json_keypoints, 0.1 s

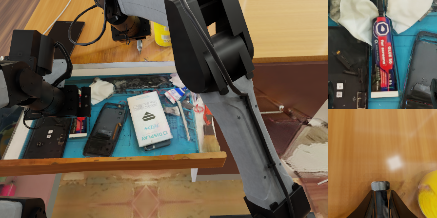R 521 38 124, 65 -14 -75, -3 -99 17, 17. L 281 204 88, 49 2 -87, 3 -100 0, 98. Camera -92 -30 545, 62 0 -79, -3 -100 -2
{"right": {"points": [443.0, 55.1, 214.2, 521.3, 56.2, 121.4, 520.3, 19.9, 127.5]}, "left": {"points": [222.9, 202.0, 193.3, 282.9, 145.4, 88.1, 279.4, 263.0, 88.7]}}

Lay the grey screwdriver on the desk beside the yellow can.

{"right": {"points": [443.0, 55.1, 214.2, 521.4, 62.3, 120.4, 520.2, 13.8, 128.5]}, "left": {"points": [223.1, 202.0, 193.4, 282.5, 165.4, 88.3, 280.2, 242.9, 88.7]}}
